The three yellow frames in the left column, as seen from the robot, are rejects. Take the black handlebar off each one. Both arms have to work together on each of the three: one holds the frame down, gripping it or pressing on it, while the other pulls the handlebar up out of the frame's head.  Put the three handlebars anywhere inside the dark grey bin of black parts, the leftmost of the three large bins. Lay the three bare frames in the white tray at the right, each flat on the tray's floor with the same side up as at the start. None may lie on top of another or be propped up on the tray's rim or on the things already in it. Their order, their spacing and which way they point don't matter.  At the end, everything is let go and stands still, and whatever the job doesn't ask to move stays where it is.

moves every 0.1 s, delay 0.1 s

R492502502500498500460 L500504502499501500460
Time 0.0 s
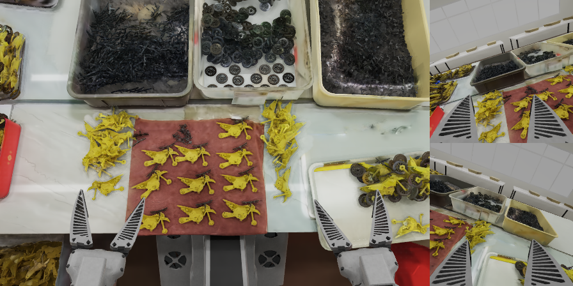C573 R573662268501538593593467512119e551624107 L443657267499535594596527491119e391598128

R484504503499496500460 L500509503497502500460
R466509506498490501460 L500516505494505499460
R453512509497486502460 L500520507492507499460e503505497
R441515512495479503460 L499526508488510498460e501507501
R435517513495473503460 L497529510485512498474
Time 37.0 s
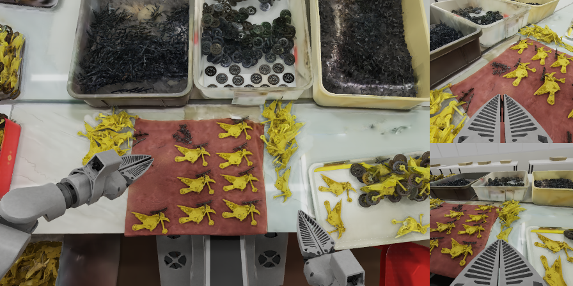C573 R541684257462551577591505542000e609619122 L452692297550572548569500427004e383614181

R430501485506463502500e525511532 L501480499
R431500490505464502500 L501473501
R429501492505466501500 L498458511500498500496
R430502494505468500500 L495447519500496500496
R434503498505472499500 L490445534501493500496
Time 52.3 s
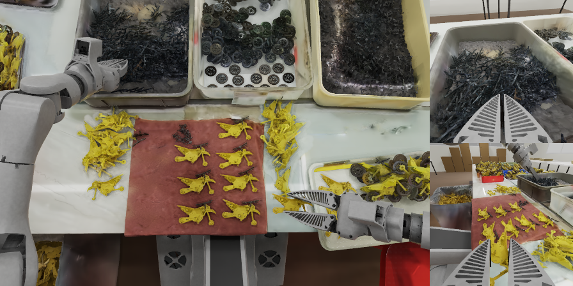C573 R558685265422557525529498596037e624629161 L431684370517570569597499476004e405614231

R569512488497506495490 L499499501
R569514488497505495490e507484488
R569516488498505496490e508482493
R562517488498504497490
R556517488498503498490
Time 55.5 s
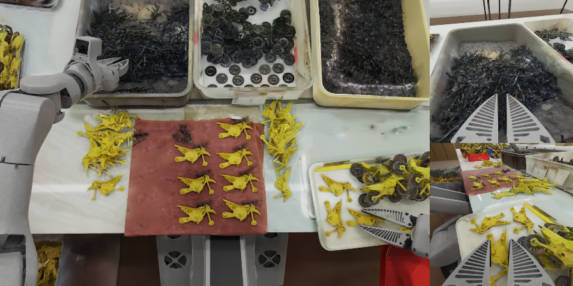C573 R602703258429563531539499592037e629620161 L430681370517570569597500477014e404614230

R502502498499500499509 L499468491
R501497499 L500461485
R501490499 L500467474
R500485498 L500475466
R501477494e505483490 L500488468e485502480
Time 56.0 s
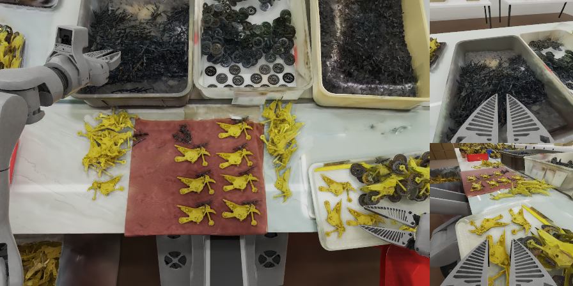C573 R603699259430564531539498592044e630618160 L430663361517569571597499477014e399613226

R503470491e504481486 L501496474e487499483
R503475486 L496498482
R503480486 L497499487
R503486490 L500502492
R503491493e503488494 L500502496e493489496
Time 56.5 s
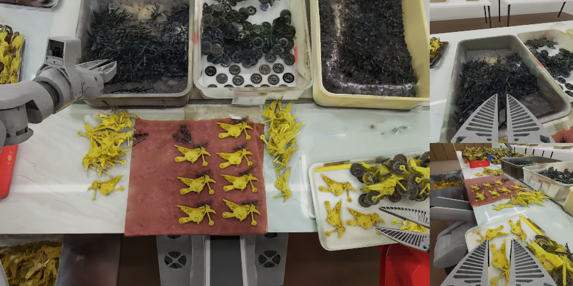C573 R605684256430564531539499592044e631612156 L431662353517570570597499477015e395614219

R502497495e503489497 L500502498e493488498
R500503496 L494496503
R501502500 L499497502
L501499501
hold
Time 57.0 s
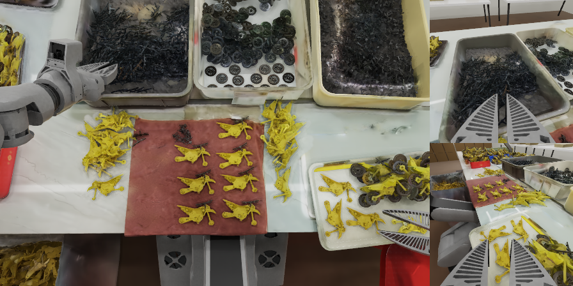C573 R605683255430564530539500592044e632610155 L431662352517570570597499477014e394612219

hold
hold
hold
hold
hold
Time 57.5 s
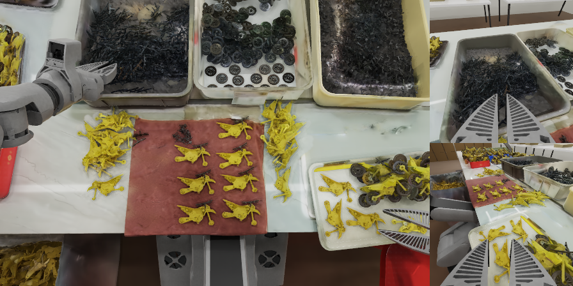C573 R606683255430564530539499592044e632610155 L430662353517570570597500477014e394612219

hold
hold
hold
hold
hold
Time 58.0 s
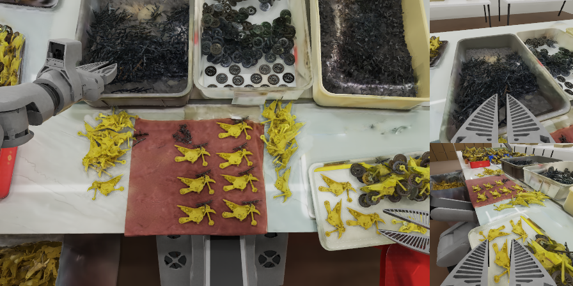C573 R606683255430564530539499592044e632610155 L430662353517570570597500477015e394612219

hold
hold
hold
hold
hold
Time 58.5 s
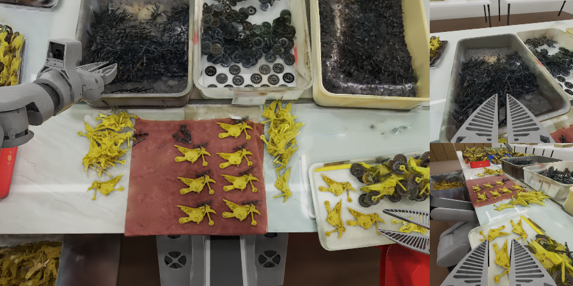C573 R606683255430564530539499592044e632610155 L430662353517570570597500477015e394612219

done
